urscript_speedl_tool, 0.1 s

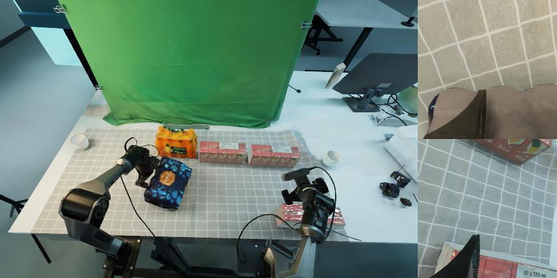R 379 685 302, 28 80 53, 89 -42 18, 99. L -255 811 409, -2 100 7, 29 -6 96, 91. Camera 890, 2 78 62, 100 -3 0

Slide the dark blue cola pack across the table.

speedl(in_tool([0.000, 0.000, 0.000, 0.00, 0.00, 0.00]), a=5) # right
rq_move(1) # right
speedl(in_tool([-0.006, -0.005, 0.004, 0.01, 0.00, -0.03]), a=5) # left
rq_move(23) # left
